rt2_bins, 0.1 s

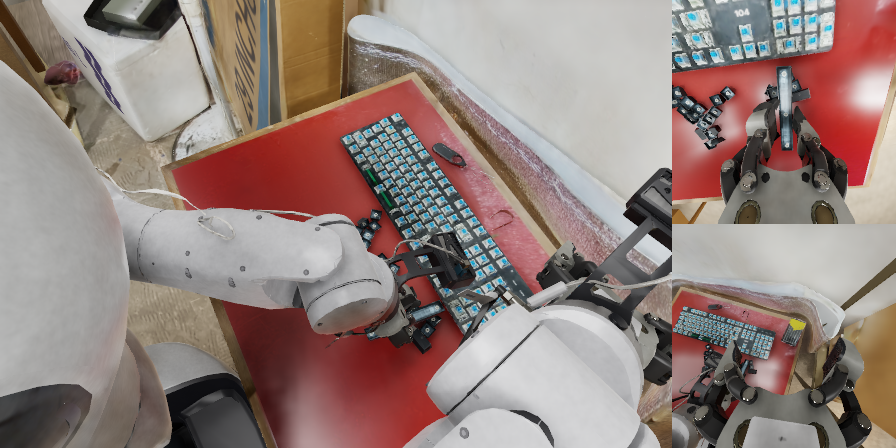R 485 -230 288, 82 11 -56, 15 -99 2, 121. L 371 -89 47, 41 -10 -91, -21 -98 1, 17. Camera 166 -239 713, 27 43 -86, 85 -53 0

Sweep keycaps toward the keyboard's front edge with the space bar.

0 128 128 128 128 128 128 0 129 122 127 129 127 123 255
